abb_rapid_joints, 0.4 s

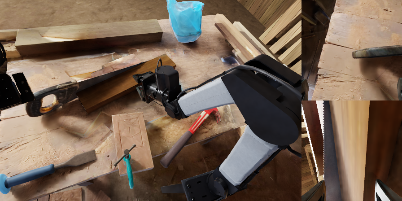R joints 19 108 38 41 -6 89, 421 -114 58, 79 39 -48, -45 -17 -88, 54. L joints -14 78 68 -54 -19 -26, 325 255 200, 49 22 -84, 30 -95 -7, 98. Camera 53 1 567, 46 -24 -85, -26 -96 13
T_ROB_R: MoveAbsJ [19.4,107.6,37.7,41.1,-6.2,89.5], vmax, fine, tool0;
T_ROB_R: g_MoveTo 54.1;
T_ROB_L: MoveAbsJ [-14.4,78.1,68.4,-53.8,-19.4,-25.9], vmax, fine, tool0;
T_ROB_L: g_MoveTo 97.7;

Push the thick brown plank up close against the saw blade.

T_ROB_R: MoveAbsJ [19.6,109.9,39.8,41.3,-6.2,89.5], vmax, fine, tool0;
T_ROB_R: g_MoveTo 54.2;
T_ROB_L: MoveAbsJ [-14.4,78.1,69.4,-52.3,-20.0,-26.2], vmax, fine, tool0;
T_ROB_L: g_MoveTo 98.0;
